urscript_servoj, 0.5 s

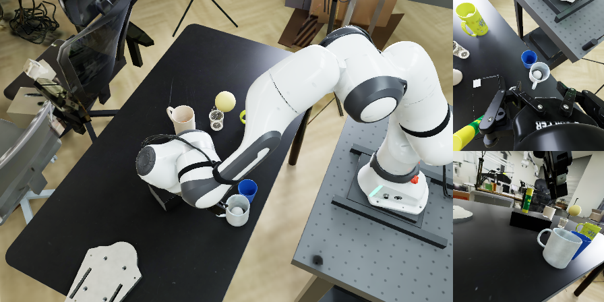R joints 35 35 3 -95 -6 100 -13, 439 315 165, -35 -38 -86, -80 60 5, 87. Camera 203 752 1156, 24 -50 -83, -90 -44 0
servoj([0.6192, 0.6082, 0.0473, -1.6537, -0.1036, 1.7471, -0.2204])
rq_move(0)

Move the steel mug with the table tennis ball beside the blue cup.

servoj([0.6648, 0.6606, 0.0394, -1.7671, -0.1296, 1.8939, -0.1228])
rq_move(1)
